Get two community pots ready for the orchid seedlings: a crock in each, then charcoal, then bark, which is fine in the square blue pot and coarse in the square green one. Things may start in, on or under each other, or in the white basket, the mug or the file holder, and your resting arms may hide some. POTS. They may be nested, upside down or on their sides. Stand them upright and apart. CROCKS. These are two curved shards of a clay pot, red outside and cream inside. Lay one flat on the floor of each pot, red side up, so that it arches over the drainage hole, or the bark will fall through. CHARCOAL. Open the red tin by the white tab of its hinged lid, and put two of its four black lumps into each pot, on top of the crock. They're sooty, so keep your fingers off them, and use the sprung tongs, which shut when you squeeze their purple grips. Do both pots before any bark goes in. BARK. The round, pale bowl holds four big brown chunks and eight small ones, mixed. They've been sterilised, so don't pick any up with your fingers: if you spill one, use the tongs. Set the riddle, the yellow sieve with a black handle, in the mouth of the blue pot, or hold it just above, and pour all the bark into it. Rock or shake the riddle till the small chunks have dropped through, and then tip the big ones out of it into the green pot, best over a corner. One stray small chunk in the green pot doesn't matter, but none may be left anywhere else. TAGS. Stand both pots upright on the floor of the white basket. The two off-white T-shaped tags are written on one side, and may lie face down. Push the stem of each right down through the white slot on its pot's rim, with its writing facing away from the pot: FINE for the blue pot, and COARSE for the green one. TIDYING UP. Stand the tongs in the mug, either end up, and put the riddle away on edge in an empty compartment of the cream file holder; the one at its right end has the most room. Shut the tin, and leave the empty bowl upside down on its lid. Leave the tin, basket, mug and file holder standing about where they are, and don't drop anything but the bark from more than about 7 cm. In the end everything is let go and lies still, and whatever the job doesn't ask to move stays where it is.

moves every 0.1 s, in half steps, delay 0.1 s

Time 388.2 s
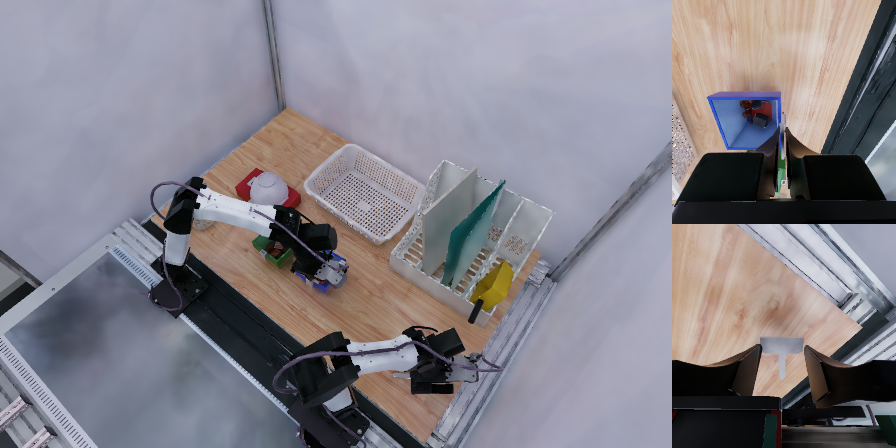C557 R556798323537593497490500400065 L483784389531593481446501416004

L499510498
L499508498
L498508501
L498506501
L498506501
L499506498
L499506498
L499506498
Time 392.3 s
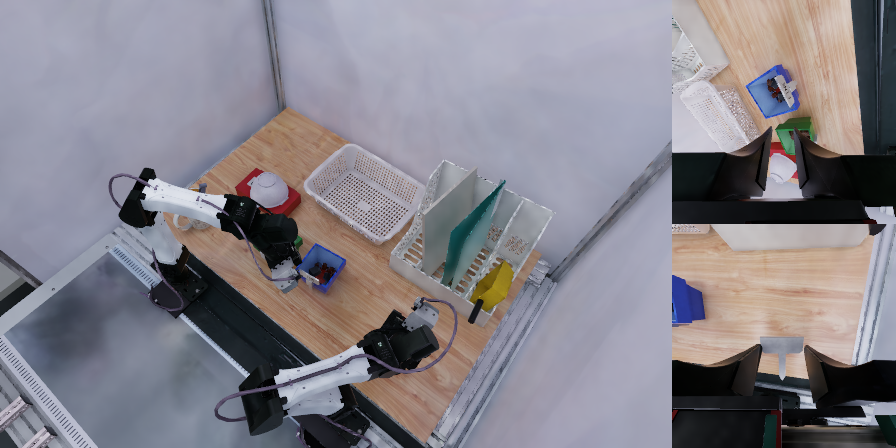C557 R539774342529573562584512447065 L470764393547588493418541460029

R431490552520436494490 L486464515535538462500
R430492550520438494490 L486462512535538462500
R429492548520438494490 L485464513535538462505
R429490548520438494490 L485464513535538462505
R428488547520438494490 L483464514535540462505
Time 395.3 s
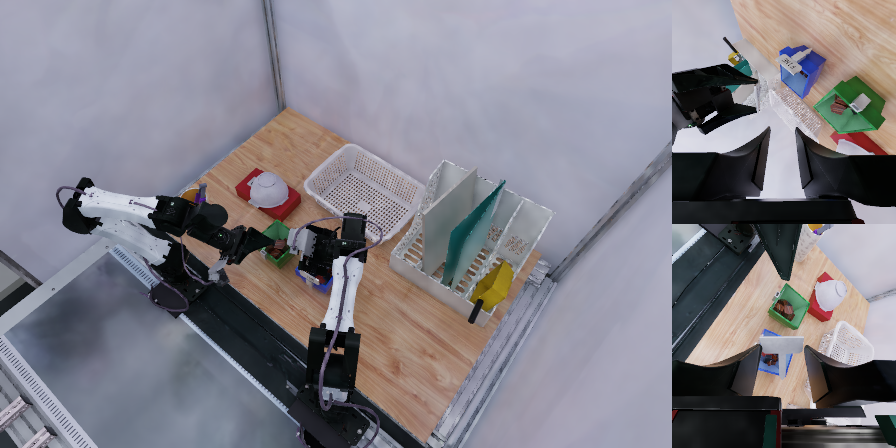C557 R478756397425553539518460590065 L453756400578562489445575537034

R458480499503478508490
R463480499503480508490
R466484499501482509490
R466484496501482509490
R466484496501482509490
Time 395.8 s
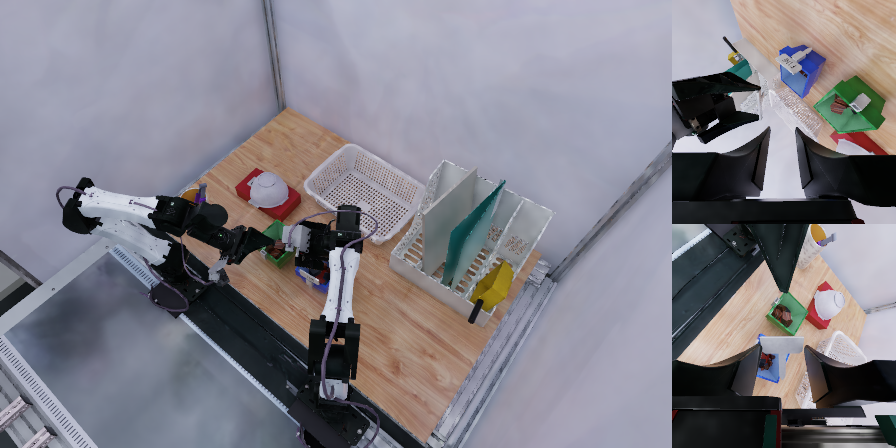C557 R474755400423554534510457590065 L453756400578562490445575537034

R468482495501484509490
R473484492500486510490
R478486489498488511490
R479488487498490511490
R479490487498492511490
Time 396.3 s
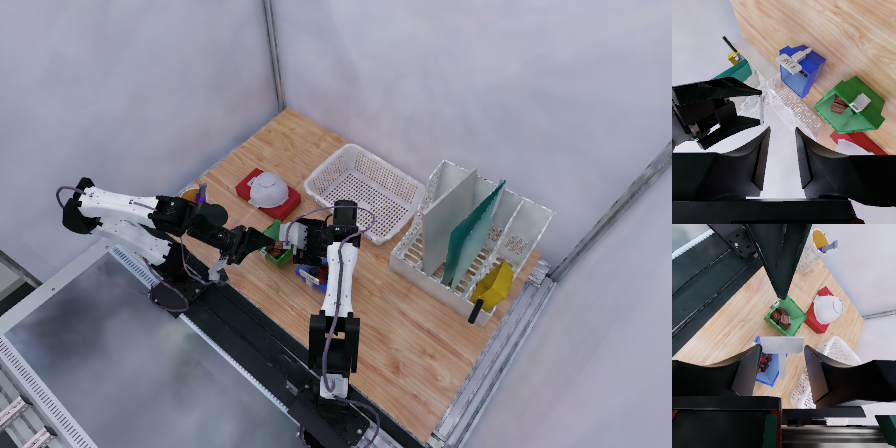C557 R472754401422555532506456590065 L453756400578562490445575537034

R479488487498492511490
R479488487498492511490
R481490486498492511490
R486490490500494510490
R491494494502496506490
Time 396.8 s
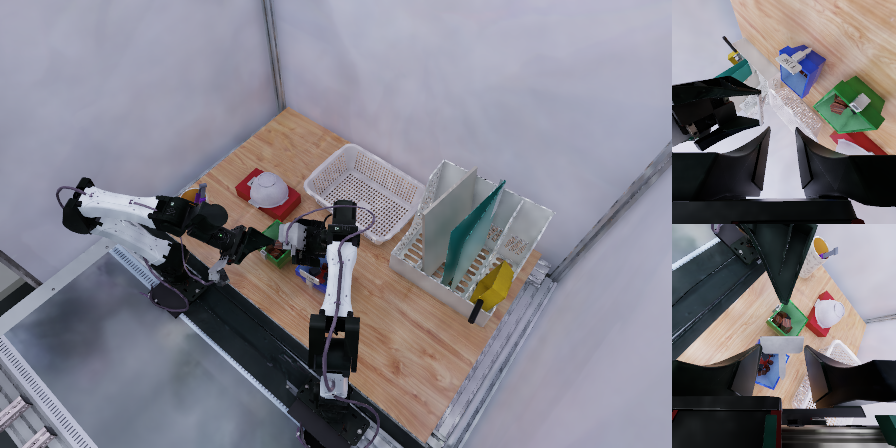C557 R471753400420552529505457590065 L453756400578562490445575537034

R496496498
hold
hold
hold
hold
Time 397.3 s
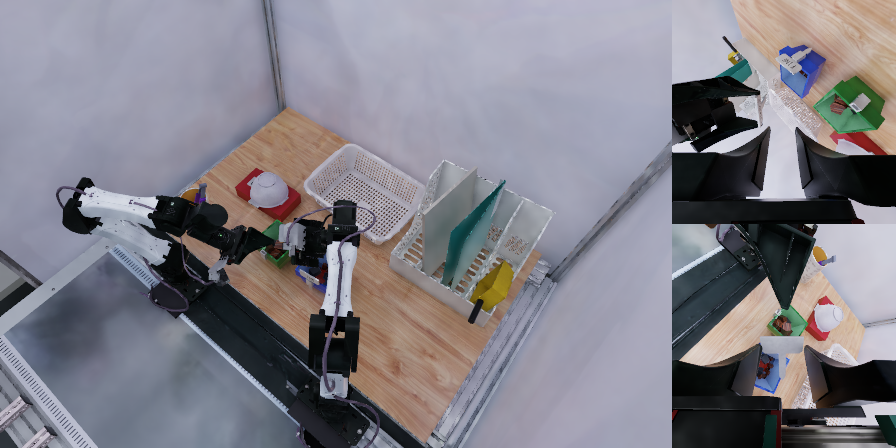C557 R470752399418550528505457590065 L453756400578562490445575537034

L508496497
L515490494502502499500
L522484493503502498506
L528474488505502497506
L533460485504504492507
L538446484504504488500
L539440486503504486500
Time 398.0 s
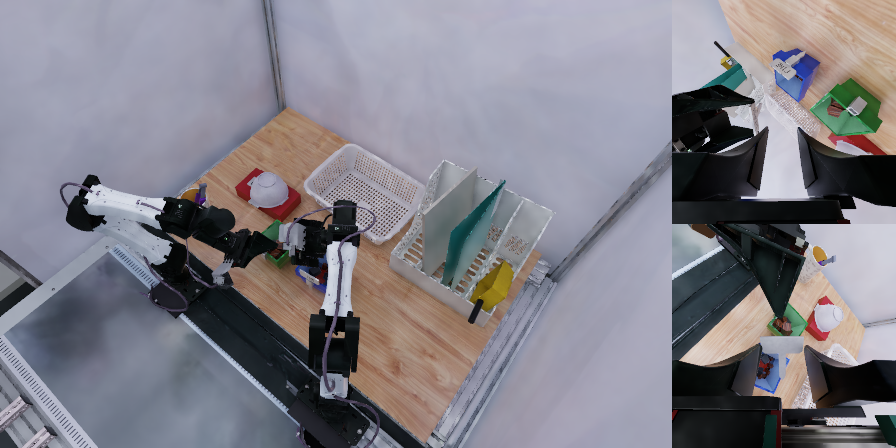C557 R470752399418550528505457590065 L455759399574567491441571539041

L541440486503504483500
L543442485503504483500
L546448486503504483500
L547452487503504483500
L550452488503504483500
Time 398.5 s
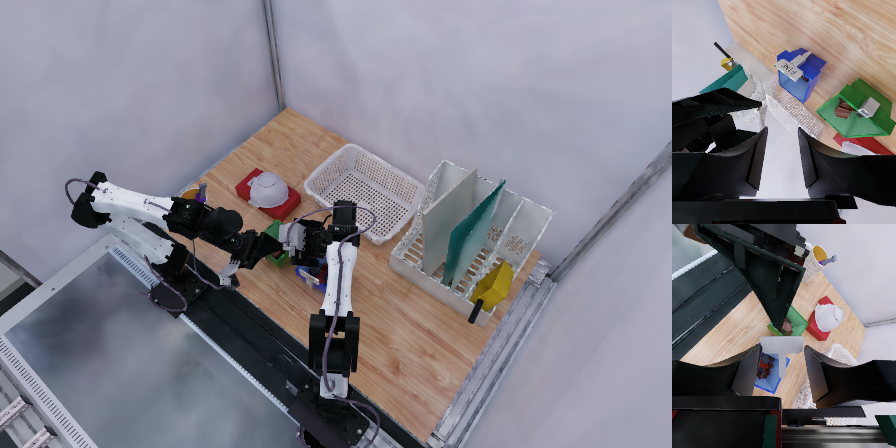C557 R470753399418550528505457590065 L460758398573568492440569540042

L550454488502504482500
L551456490502504482500
L539454490502506482500
L539456493502506482500
L537456494500504483500
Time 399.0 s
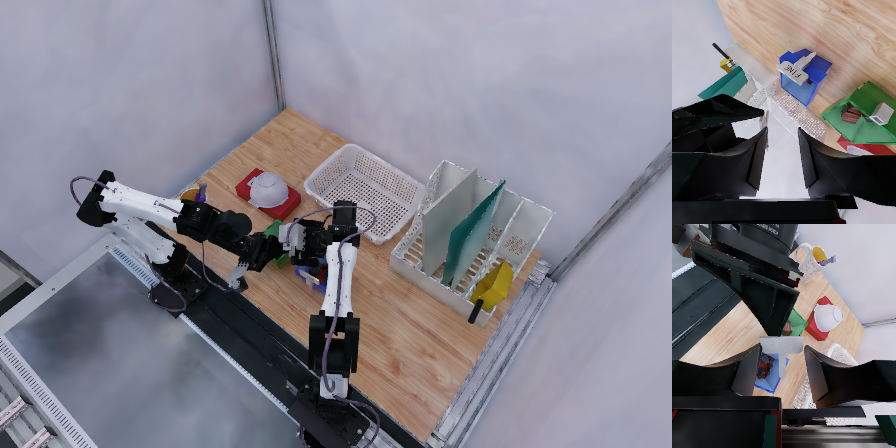C557 R470752399418550528505456590065 L464760398573568492440569541042

L540458495500504483500
L542458494499504481500
L544456494501504480500
L544454494500504478500
L542452494500504478500
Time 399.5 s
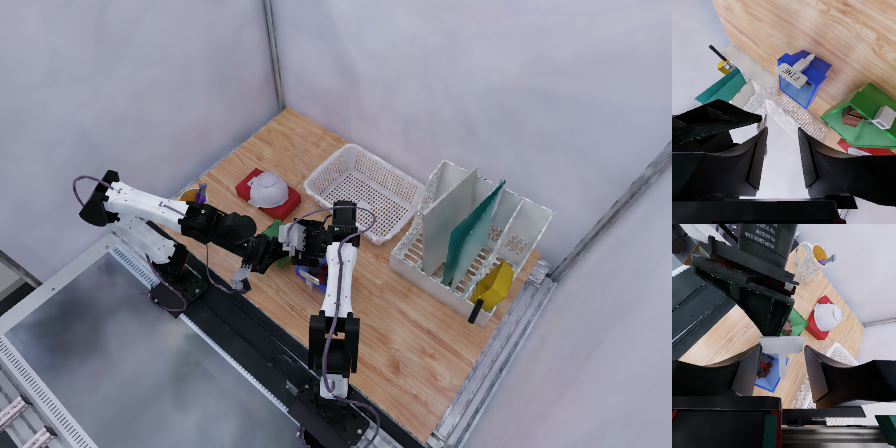C557 R470752399419551529504456590065 L466762397571570493439567542042

L540446495499504477500
L537444494499504477500
L536442492499504477500
L536442492499506477500
L536442492499506477500
L534442494499504477500
L533444492499504477500
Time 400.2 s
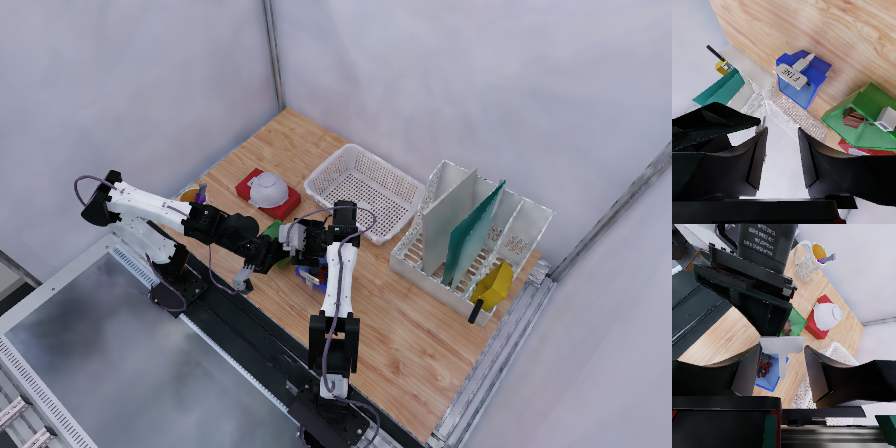C557 R470752400419551529505456590065 L467763398571570493438567542042

R496502498 L529446490497504478500
R493504497 L528448491497504478500
R493508497 L528452491497504478500
R493508497 L526454492497504481500
R493508497494498502490 L525454490497504481500
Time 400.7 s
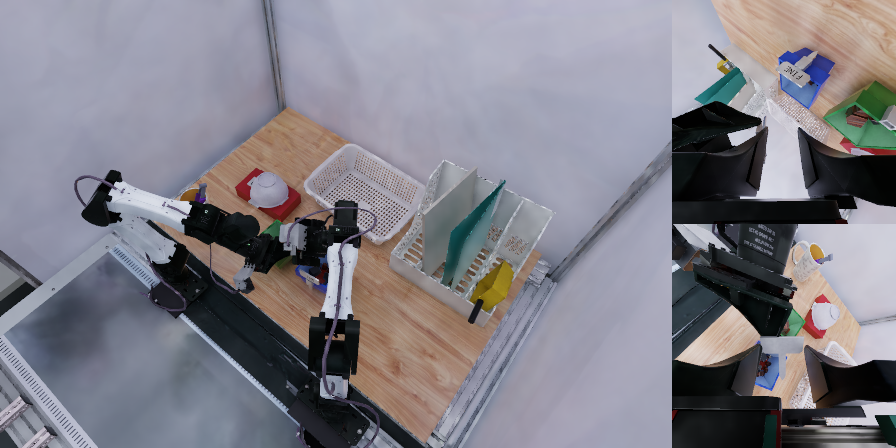C557 R471751400419550531505454589065 L468762398572569493439567542042

R492510496494498502490 L523456491497504481500
R491514497491498501490 L522462493498502482500
R491516497491498501490 L522464493498502482500
R489518495489496502490 L520466494499502484500
R489518495491496501490 L519466492499502484500
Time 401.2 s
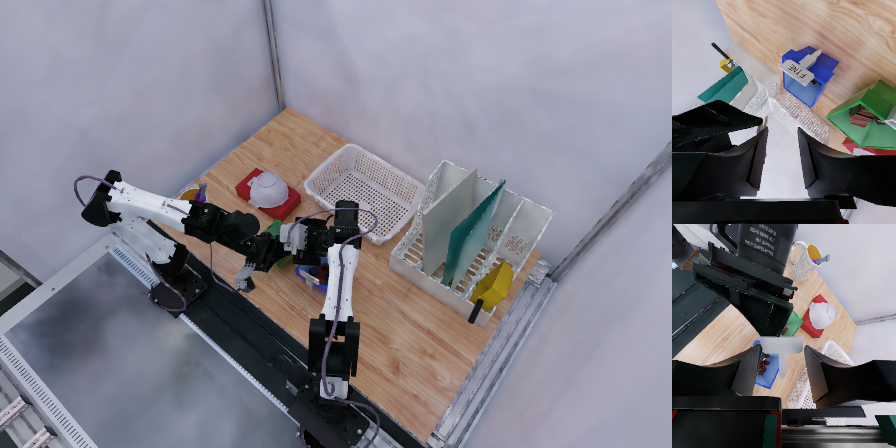C557 R471750400419550532506453588065 L469761398573568493440568542041

R489518495489498502490 L519466492497502485500
R489518495489498502490 L519466492499502484500
R489518495489498502490 L520466494499502484500
R489518495489496502490 L519468492497502485500
R489518495489496502490 L519466492497502485500
R489518495489496502490 L519468492497502485500
R489518495489498502490 L519468492497502485500
R489518495489498502490 L519468492497502485500
R489518495489498502490 L504482502497502485500
R489518495489496502490 L488496511497502485500
R489518495489496502490 L472510519497502485500
R488520493488496501490 L458526524500502486500
R491522494488498501490 L441532520
R493522497489498498490 L428544515502502506500
R499518498492500498490 L438554508500502514500
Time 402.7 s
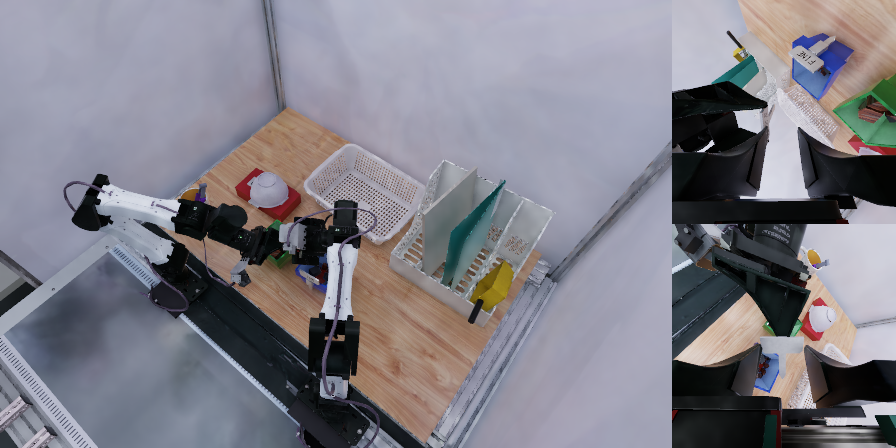C557 R470750400418548530505453588065 L465756402582557492451577542041

R506514498493502497490 L432548503499502520500
R507510500497504495490 L426546497499502523500
R509494503504504495490 L409574501500498539500
R511484505509504499490 L403592503499496549500
R508482504509502499490 L417622503500494558500
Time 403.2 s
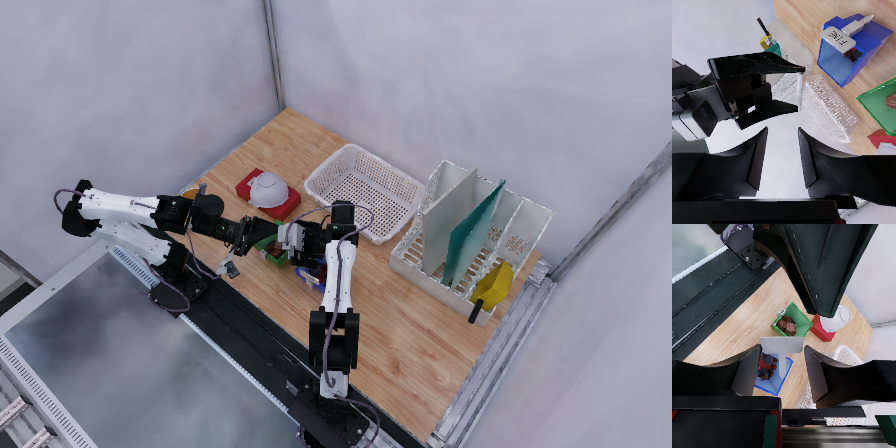C557 R469755399418552525504460592065 L460740401591540489468585543042

R505480504508502502490 L430644507502492564500
R502482503508502502490 L442656510502492567500
R502484503507502500490 L445656515501490565500
R503490505 L448652516501490562500
R503498505 L449650518503488561500
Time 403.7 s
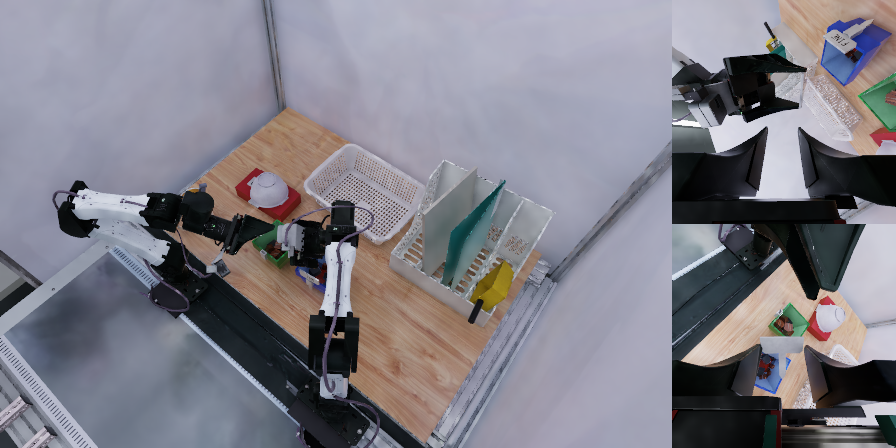C557 R469752399418551528504457590065 L457738400591539487470585544042

R503504505 L450644515502490559500
R502504503 L451636514501492555500
R502504503 L453618510504494548500
R501504502 L458586506504496538500
R501504502 L466560506503498529500
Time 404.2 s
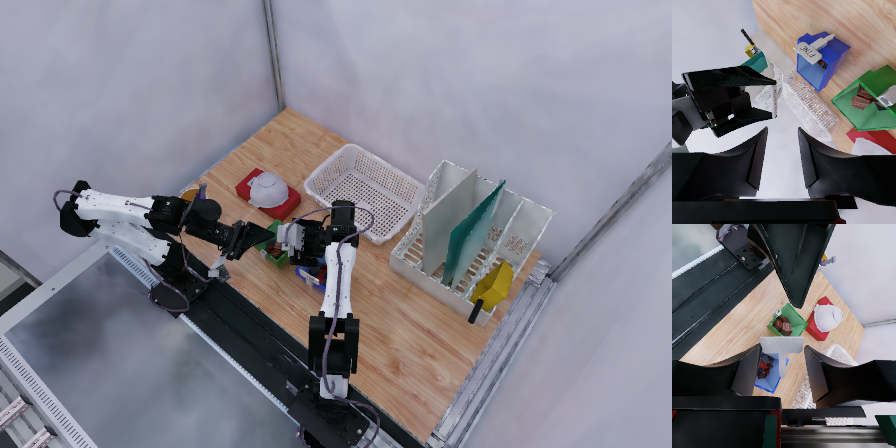C557 R469752399419551528504456590065 L454750401585552490456580541042

R501504502 L472542502503502522500
R501504502 L478534500502502518500
R500504500 L483526500502502513500
R500504500 L487518499501502509500
R500504500 L492510498502502506500
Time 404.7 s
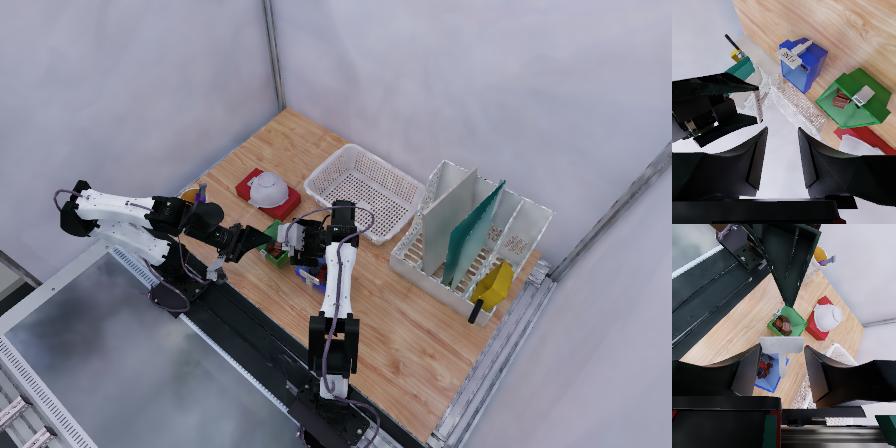C557 R469752399419551529504456590065 L451755402580560491448575541042

R500504500 L496504501
R500504500
L502496499
L502494499
L502494499
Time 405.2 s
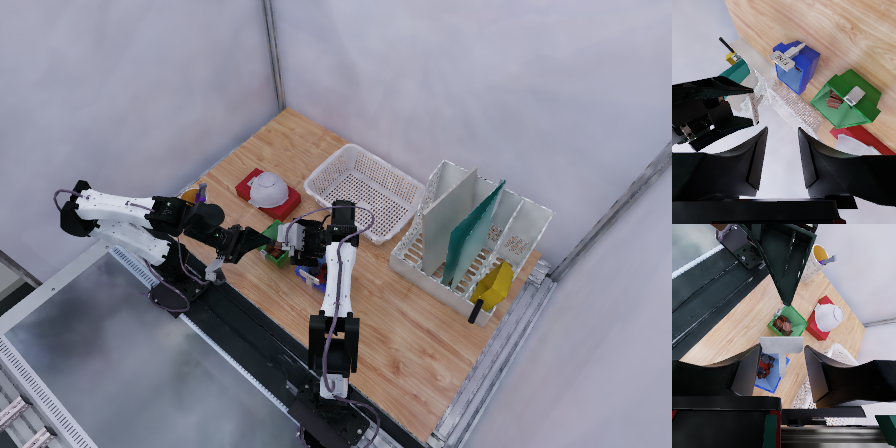C557 R469752399419551528504457590065 L450757402578563492446573542042

L502496499
L504496499
L503496501
L502496499
L502494499
L502496499
L514488493
L525480488498500501500
L536468482
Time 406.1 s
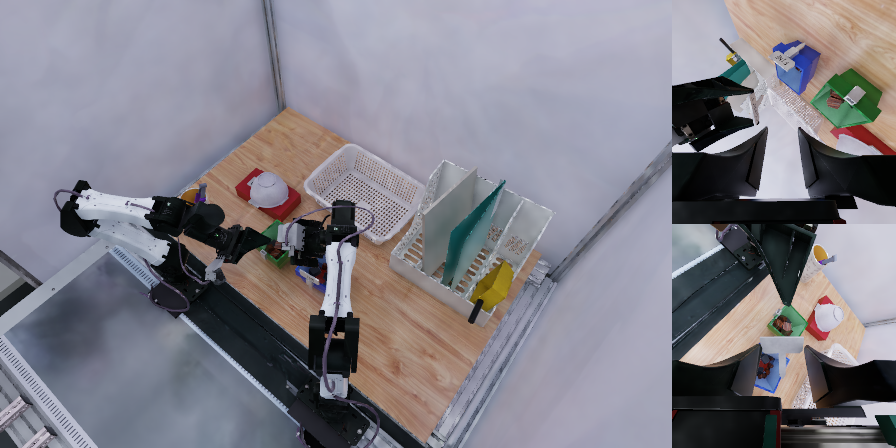C557 R469752399419551528504457590065 L450757402577563491446572543042

L547452480497496499500
L545444481497494495500
L544444482497492495500
L537450487495492496500
L537450490495492496500
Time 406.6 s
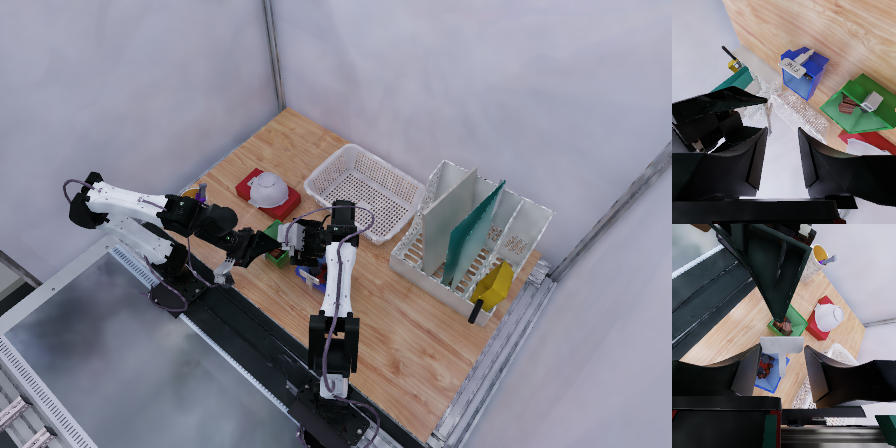C557 R469752399419551528504457590065 L458754397574566490444570544042

L524460496496492498500
L512472499499494498500
L501482502499494498500
L498484501
L498484501
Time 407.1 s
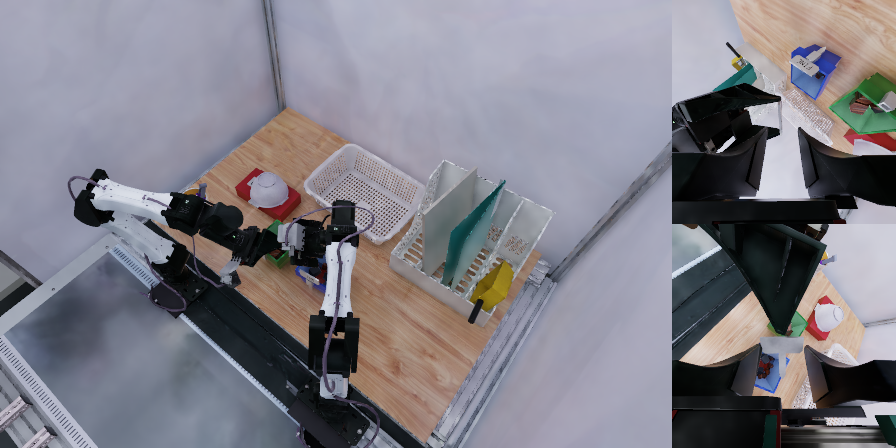C557 R469752399419551528504457590065 L462751396575565491444571543042

L500484500
L501484502
L501486502
L501494502
hold
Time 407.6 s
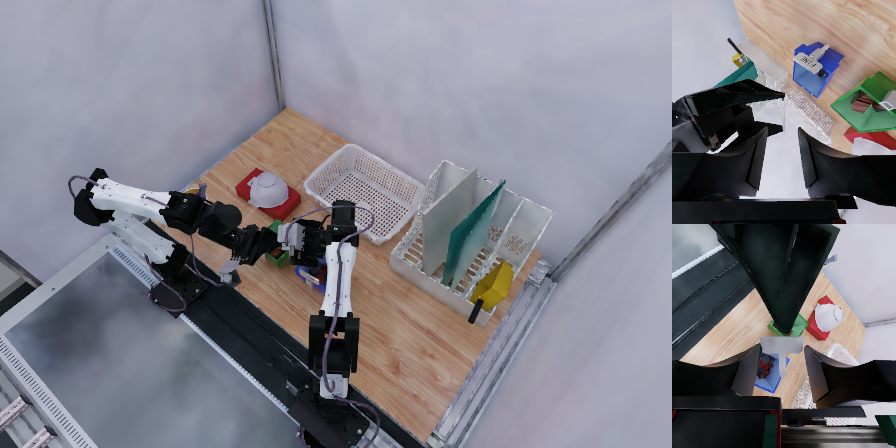C557 R469752399419551528504457590065 L462748396576564492444572541042

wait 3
L506506498
L514510500
L521514498497500499500
L526514499
L530512501
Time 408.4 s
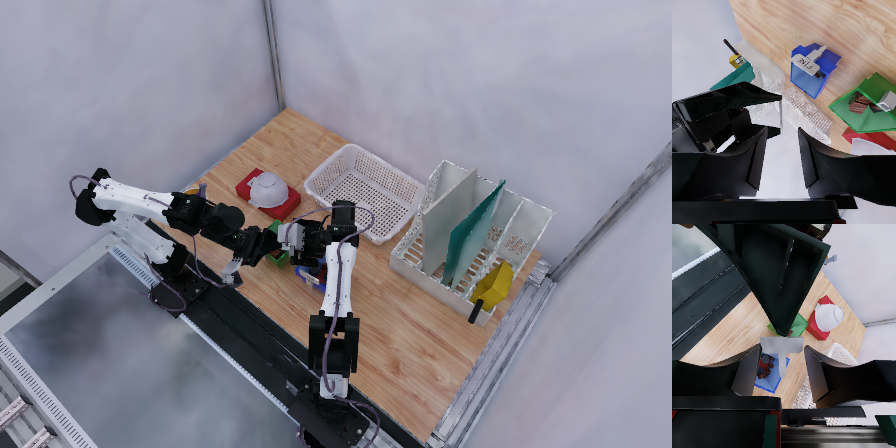C557 R469752399419551528504457590065 L463750396574566492442570541042

L530512501497498495500
L530514501497500495500
L529516504497500495500
L522514504497500495500
L519516504497500495500
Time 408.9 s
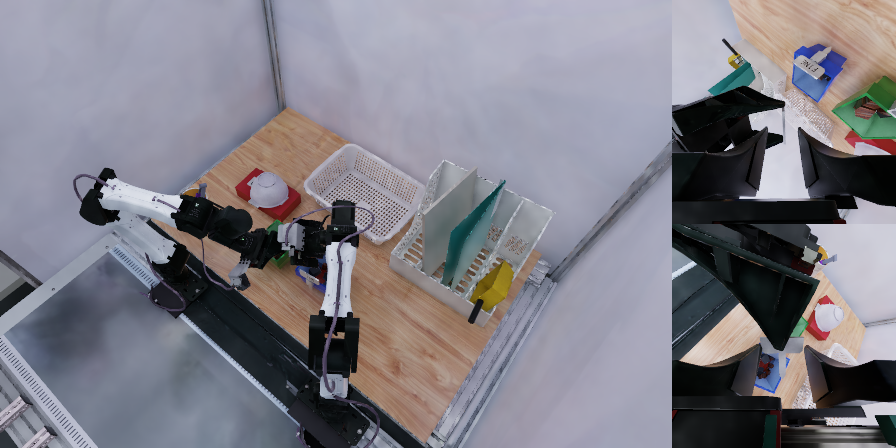C557 R469752399419551528504457590065 L467752396575566493442571540042

L518520502
L517524503
L517530503497502499495
L515534504498502501495
L514532503
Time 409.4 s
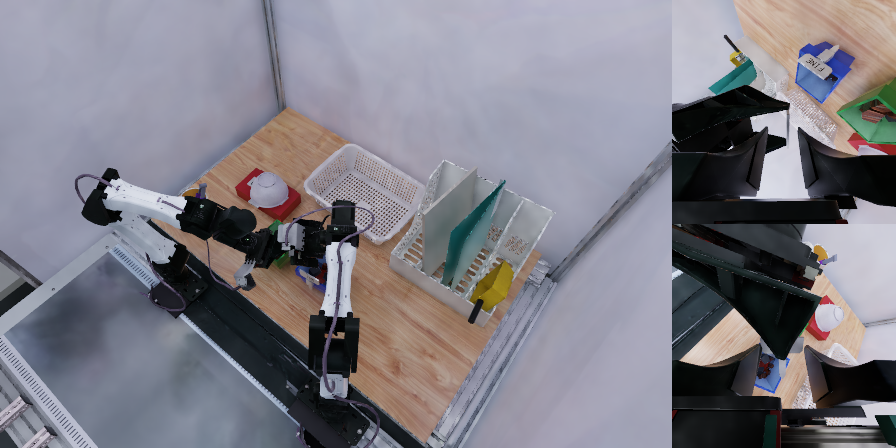C557 R469752399419551528504457590065 L470752396576564493443572539040

L509528503
L506524501
L501520502
L501522502
L501522502
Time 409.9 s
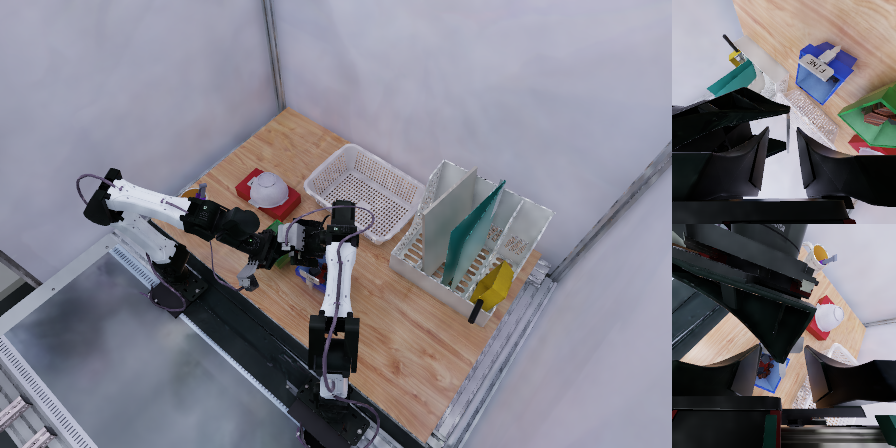C557 R469752399419551528504457590065 L472753396576564493443572539038

L501522502
L500518500
L502508499
hold
hold
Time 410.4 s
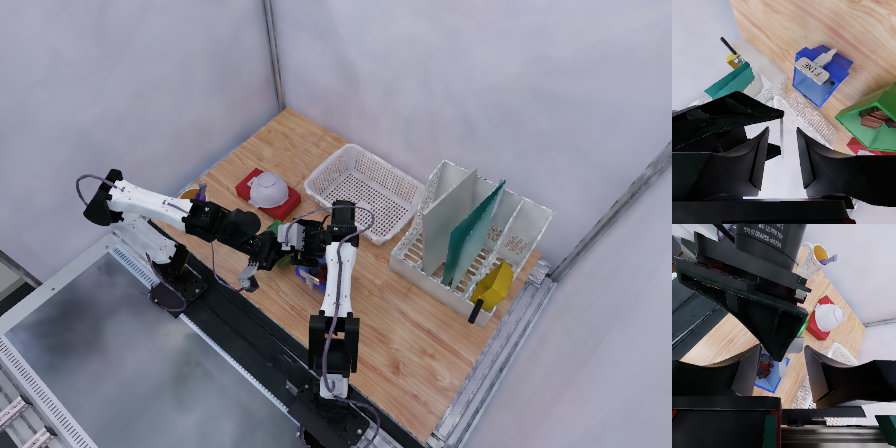C557 R469752399419551528504457590065 L472756397576565492443572539038

hold
hold
L498504501
L498504501
hold
hold
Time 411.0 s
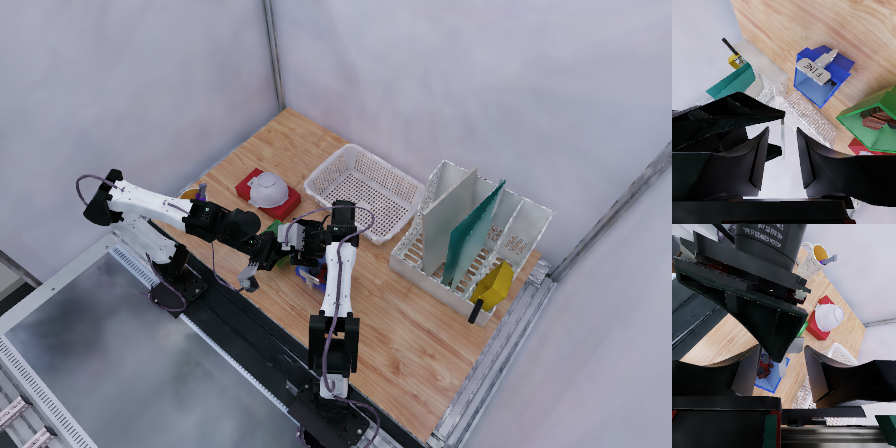C557 R469752399419551528504457590065 L472756396576564492443572539038

hold
hold
L499500503500500500463
L499500503500500500463
L498500501500500500477
hold
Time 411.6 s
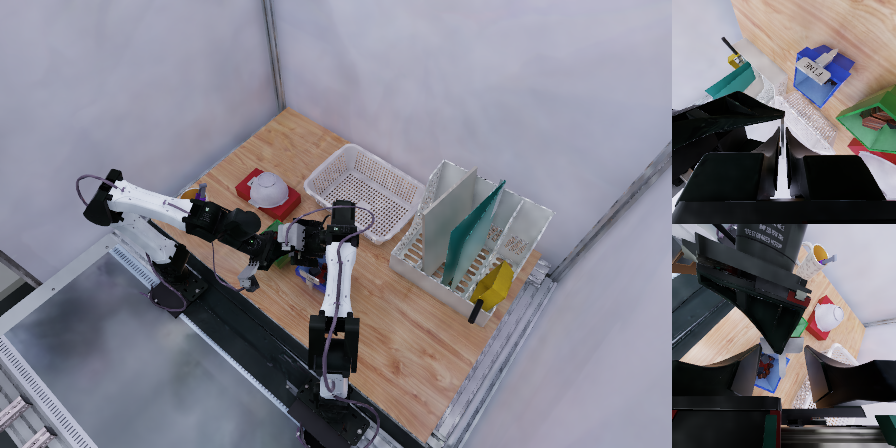C557 R469752399419551528504457590065 L472756397576564492443572539003

hold
hold
R500500500500500500519
R500500500500498500519
R500500500500500500518
hold
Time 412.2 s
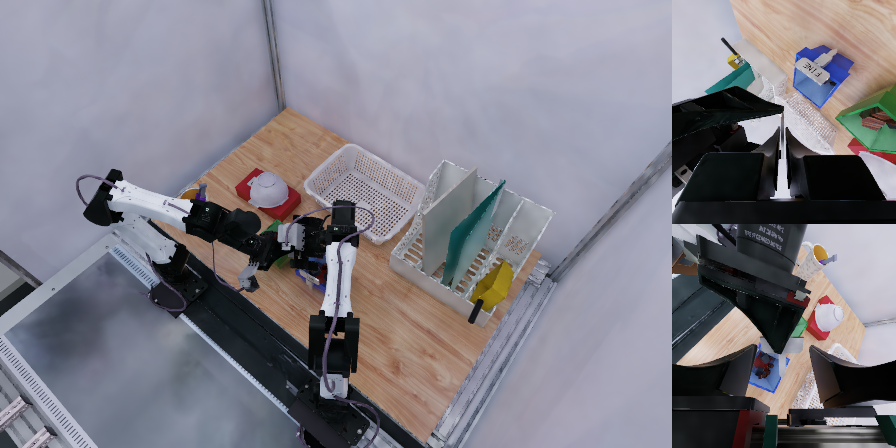C557 R469752399419551528504457590082 L472757397576565492443572539003

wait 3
R511488495506504501500
R522476490509506499500
R539458479516512499500
R549438472522516497500
R547436466517524500500
